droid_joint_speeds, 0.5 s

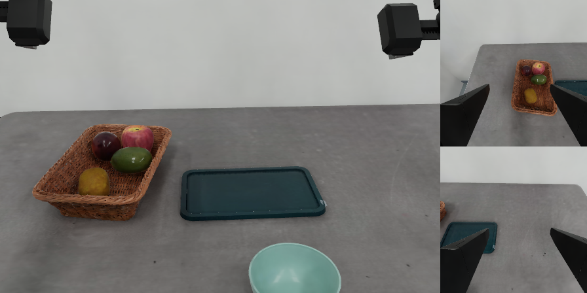R joints 2 72 80 -48 1 0, 357 -298 302, 76 1 -65, 2 -100 1, 86. L joints 0 71 81 -48 -1 1, 354 302 325, 79 0 -61, -1 -100 -2, 86. Camera -210 29 458, 88 -5 -47, -5 -100 0

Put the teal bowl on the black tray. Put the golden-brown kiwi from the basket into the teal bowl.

[0.20, -0.22, -0.34, -0.17, -0.05, 0.10, 0.14, -0.21, 0.21, -0.05, -0.04, -0.19, -0.22, 0.00]
